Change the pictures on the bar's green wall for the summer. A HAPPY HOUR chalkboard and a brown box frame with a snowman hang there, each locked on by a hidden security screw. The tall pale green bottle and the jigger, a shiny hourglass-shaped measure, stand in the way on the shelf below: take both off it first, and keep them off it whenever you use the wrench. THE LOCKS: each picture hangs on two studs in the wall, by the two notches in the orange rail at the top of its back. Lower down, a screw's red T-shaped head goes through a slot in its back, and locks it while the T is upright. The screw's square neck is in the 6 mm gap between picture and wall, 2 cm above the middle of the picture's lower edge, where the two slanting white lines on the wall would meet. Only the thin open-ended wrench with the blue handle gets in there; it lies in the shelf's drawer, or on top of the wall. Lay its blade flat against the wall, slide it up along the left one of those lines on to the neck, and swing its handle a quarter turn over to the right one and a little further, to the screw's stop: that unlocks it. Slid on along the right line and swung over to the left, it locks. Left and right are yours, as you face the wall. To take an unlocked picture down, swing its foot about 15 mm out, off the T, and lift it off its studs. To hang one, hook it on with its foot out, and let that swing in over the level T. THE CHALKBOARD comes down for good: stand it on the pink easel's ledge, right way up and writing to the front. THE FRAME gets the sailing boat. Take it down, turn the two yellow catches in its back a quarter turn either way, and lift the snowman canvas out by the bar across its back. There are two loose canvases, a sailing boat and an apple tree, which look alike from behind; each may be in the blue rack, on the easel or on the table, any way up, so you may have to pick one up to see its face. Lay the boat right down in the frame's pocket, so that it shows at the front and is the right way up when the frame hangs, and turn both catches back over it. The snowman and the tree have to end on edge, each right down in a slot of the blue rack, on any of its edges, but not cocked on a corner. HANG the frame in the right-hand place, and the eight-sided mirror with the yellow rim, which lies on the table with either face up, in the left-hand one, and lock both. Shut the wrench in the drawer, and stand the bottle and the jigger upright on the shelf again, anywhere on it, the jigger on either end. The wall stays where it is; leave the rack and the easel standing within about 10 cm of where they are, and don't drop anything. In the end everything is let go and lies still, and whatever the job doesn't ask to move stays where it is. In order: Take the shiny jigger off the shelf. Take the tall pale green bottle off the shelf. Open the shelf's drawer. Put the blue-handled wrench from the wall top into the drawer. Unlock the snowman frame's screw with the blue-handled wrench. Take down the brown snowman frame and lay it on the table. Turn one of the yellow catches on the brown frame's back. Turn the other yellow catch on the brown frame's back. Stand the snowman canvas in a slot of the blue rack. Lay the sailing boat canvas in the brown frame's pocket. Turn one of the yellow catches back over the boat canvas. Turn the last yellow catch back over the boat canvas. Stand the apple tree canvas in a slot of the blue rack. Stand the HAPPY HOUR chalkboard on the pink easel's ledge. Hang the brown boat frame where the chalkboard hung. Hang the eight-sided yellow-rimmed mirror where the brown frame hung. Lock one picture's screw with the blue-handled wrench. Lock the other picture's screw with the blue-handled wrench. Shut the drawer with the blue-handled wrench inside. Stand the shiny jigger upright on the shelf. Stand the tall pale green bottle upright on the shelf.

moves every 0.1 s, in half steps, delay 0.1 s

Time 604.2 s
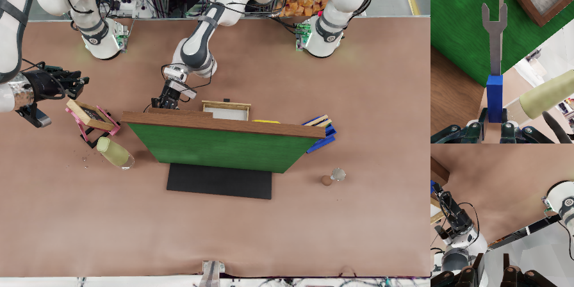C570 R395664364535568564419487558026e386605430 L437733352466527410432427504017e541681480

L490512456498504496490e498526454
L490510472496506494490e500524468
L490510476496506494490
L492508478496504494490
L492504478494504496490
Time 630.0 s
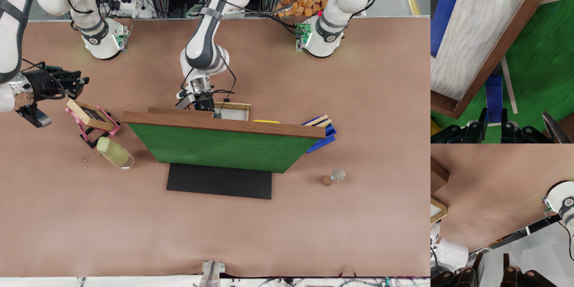C570 R395664364535568564419487558026e386605430 L494717328527522406447584504017e544645469

L500478494500498490490
L500478494500498492490
L496486494500498500490
L490494494502498510490
L486502494502498518490
L484506494502498524490
L482510494504500526490
L480512494504498528490
L480514494504498530490
L480516494506498532490
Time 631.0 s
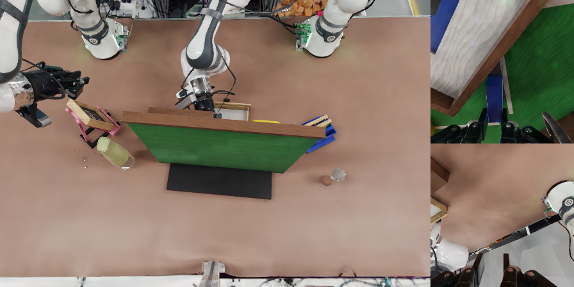C570 R395664364535568564419487558026e386605430 L493718328525524406440580504017e544645469

L482514494506498528490
L484510494506498524490
L486508494506498520490
L488506494504498518490
L488506494504498516490
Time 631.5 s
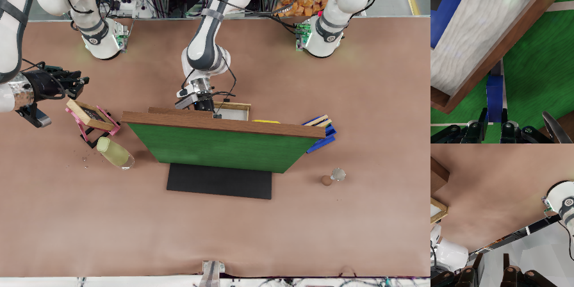C570 R395664364535568564419487558026e386605430 L492719328523526406436576505017e544645469

L488506492504498516490
L490502492504498512490
L492500490502498508490
L494498490
L496496492
